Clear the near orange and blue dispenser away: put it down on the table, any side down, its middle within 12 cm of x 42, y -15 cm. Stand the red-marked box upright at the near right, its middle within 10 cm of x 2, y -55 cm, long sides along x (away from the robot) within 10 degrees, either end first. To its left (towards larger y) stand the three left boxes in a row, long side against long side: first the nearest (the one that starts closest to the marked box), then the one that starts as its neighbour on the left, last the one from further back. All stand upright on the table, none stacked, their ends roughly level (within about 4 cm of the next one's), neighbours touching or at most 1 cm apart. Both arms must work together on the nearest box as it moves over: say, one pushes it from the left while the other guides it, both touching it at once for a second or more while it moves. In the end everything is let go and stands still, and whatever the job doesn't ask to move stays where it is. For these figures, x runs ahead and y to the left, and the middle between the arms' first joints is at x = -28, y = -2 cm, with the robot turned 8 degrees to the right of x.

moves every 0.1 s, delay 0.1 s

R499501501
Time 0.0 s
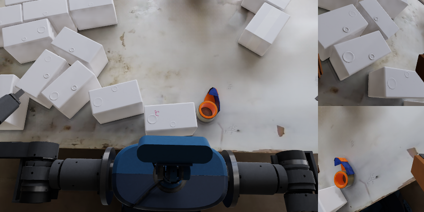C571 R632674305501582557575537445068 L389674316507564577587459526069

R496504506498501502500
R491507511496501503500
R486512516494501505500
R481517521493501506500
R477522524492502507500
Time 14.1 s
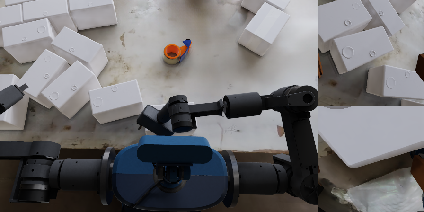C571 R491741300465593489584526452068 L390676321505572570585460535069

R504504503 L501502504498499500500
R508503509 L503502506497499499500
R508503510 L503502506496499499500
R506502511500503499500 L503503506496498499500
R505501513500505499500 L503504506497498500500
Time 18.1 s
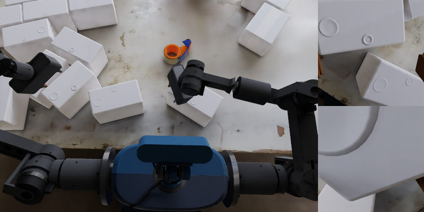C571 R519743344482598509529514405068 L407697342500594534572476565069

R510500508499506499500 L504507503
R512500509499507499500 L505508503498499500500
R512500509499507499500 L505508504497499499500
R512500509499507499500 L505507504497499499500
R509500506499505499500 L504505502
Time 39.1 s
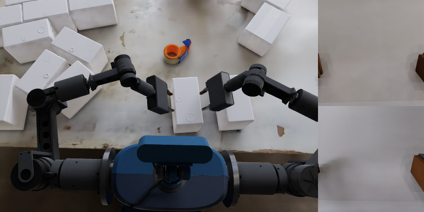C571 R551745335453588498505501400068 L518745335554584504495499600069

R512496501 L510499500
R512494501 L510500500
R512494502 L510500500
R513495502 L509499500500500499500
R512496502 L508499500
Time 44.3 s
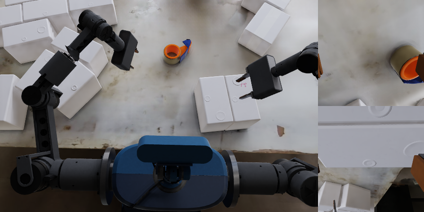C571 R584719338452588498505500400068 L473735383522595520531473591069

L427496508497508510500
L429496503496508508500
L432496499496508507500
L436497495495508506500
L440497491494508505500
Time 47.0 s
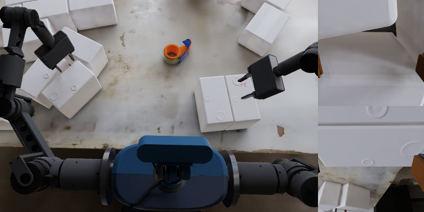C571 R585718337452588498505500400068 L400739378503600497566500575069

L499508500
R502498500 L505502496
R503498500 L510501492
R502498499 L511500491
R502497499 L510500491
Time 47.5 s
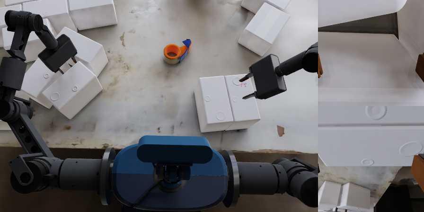C571 R586717337452588498505500400068 L403742376503600497566500576069

R503497500 L511500491
R502498500 L508500493
R502499499 L499500495500501499500
R502498499 L491500496
R502498499 L489501493499500499500
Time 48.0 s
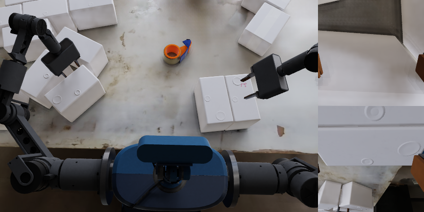C571 R587716337452588498505500400068 L405743372504600497566500575069

R502498499 L491502490
R503497500 L491502489499500499500
R503497500 L490501489
R503498499 L491501489499501499500
R502498499 L494501492
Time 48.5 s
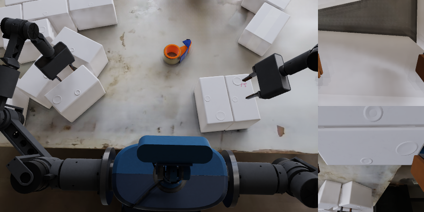C571 R589715336452588498505500400068 L400743367505600495566500575069

R502498500 L494501493
R502498500 L492502491500500499500
R502498499 L491502489
R502497499 L490501489499500499500
R503497499 L490501489
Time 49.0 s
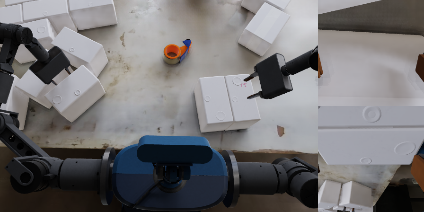C571 R590714336452588498505500400068 L396744363507600495567500574069

R502498499 L494501492499501499500
R502499500 L502501492499499499500
R502498500 L507501491500496499500
R502498499 L509500489500495499500
R502498499 L509500489499495499500
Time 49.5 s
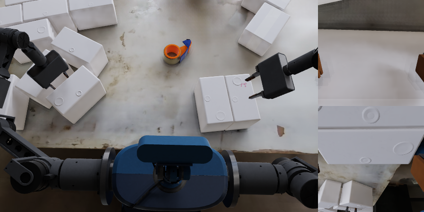C571 R591713336452588498505500400068 L395744358508599493565500576069

R502498499 L509500489499495499500
R502498499 L509500490500495499500
R503497500 L509500490500495499500
R502497500 L510500490499494499500
R502498499 L510500490499494499500
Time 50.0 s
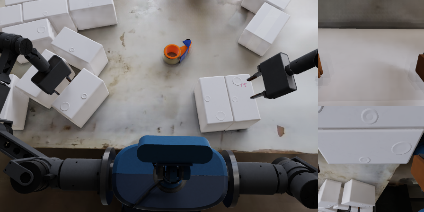C571 R592712335452588498505500400068 L400745352511599493557500582069

R502498499 L510500490499494499500
R502498499 L510500490500494499500
R503498499 L511500491500494499500
R503498500 L511500491499494499500
R502498500 L511500491499495499500
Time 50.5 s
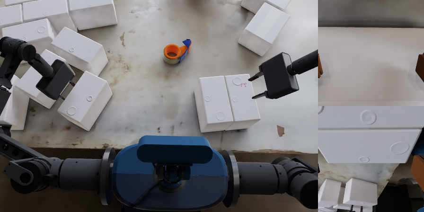C571 R593711335452588498505500400068 L405745347513599493546500589069

R502498499 L511500491500495499500
R502498499 L511500492500494499500
R502498499 L511500492500494499500
R502497500 L512500492500494499500
R503497500 L512500492500494499500
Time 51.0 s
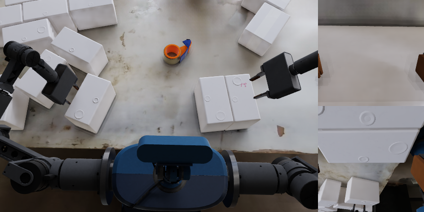C571 R594710334452588498505500400068 L411745342515599494536500593069

R502498499 L512500493500494499500
R502498499 L512500493499495498500
R502498499 L513500493499495498500
R502498499 L513500494500494499500
R503498500 L513500494500494499500
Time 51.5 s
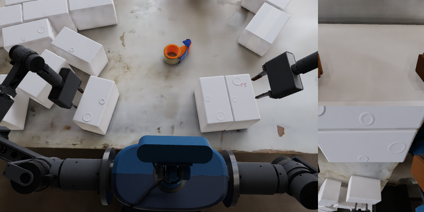C571 R595709334452588498505500400068 L417745338518598495526500597069

R503498500 L512500494500494499500
R502498499 L513500494500494499500
R502497499 L514500495500494499500
R502497499 L513500495500495499500
R502498499 L513500495500495499500
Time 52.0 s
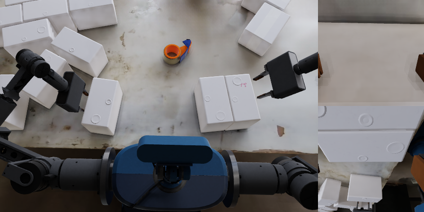C571 R596707334452588498505500400068 L424745335520598497514500599069

R502498500 L514500495500494498500
R502498500 L514500497500495498500
R503498499 L514500498500496499500
R503498499 L514500498500496499500
R502498499 L515500497500497499500
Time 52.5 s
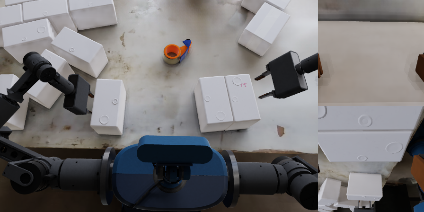C571 R597706333452588498505500400068 L431745333523597499504500600069

R502498499 L514500498500497499500
R502497500 L514500499
R502498500 L514500500500499498500
R502498499 L515500500
R502498499 L515500500
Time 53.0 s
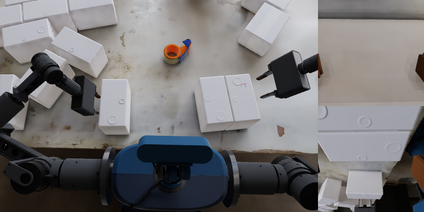C571 R598705333452588498505500400068 L438745332525597500500500600069

R502498499 L514500500501501499500
R503498499 L514500500
R503497500 L514500501500500498500
R502497500 L515500501
R502498499 L515500500
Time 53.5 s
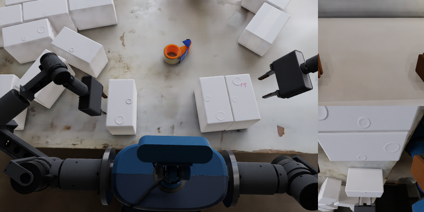C571 R600704333452588498505500400068 L446745332528596501501499600069

R502498499 L515500500500500499500
R502498499 L514500500
R502498499 L514500500500500498500
R502498500 L515500500
R502498500 L515500501
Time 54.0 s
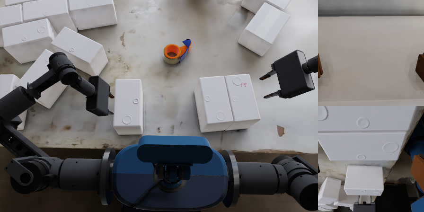C571 R601703332452588498505500400068 L453745332530595501500499600069

R503498499 L515500501500501499500
R503498499 L514500500
R502498499 L514500500500500498500
R502497499 L515500500
R502497500 L515500500
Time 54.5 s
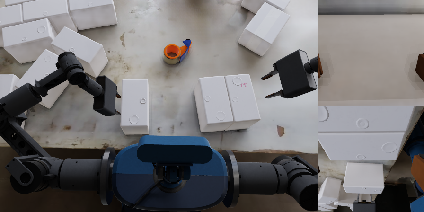C571 R602702332452588498505500400068 L461745332532595500501499600069

R502498500 L514501500500500499500
R502498499 L514501501500500498500
R503498499 L515500501
R503498499 L515500500500500499500
R502498499 L515500500500501498500
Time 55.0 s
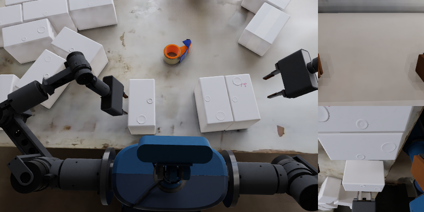C571 R603701332452588498505500400068 L469745332534594500500500600069

R502498500 L514500500
R502498500 L514500500
R502498499 L515500500500500499500
R502497499 L515500500
R502497499 L514500500501500498500
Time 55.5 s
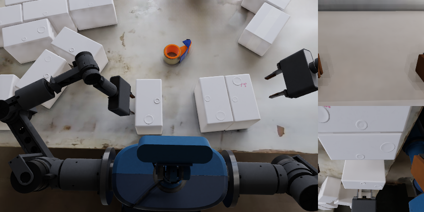C571 R604700331452588498505500400068 L476745331536593500501500600069

R502498499 L514500501
R502498499 L514500501
R503498500 L515500500500500499500
R503498500 L515500500500500498500
R502498499 L515500500
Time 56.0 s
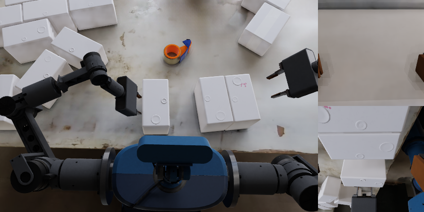C571 R605699331452588498505500400068 L484745331538592501500499600069

R502498499 L514500500500500499500
R502498499 L514500500
R502498499 L515500500500500498500
R502497499 L515500500
R502497500 L514501500
